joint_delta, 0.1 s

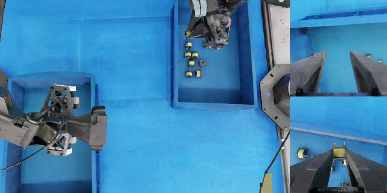R joints -39 -5 38 38 43 -72, 157 -141 133, -11 52 -85, 99 14 -5, 13. L joints -25 -5 31 20 63 -28, -72 155 143, 26 -18 -95, -96 7 -28, 30. Camera -163 9 802, 21 -4 -98, 0 -100 4

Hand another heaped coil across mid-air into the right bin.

R489526505422479563487 L519498523440486487500
